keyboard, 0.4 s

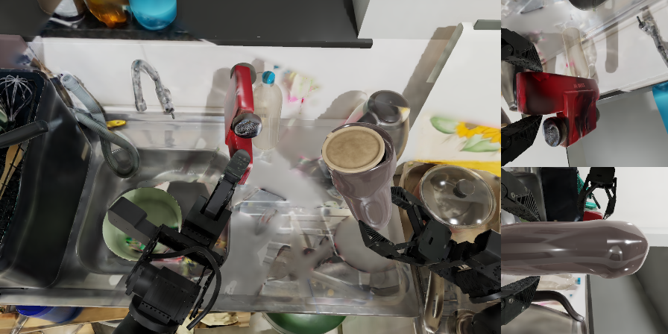R 226 640 278, -82 -14 55, 55 0 83, 79. L -16 533 311, 38 20 90, 29 -95 8, 66. Camera 820, 0 87 49, 100 0 0

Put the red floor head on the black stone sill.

R> x41 L> a3 r22 w6 i1 q1 x41
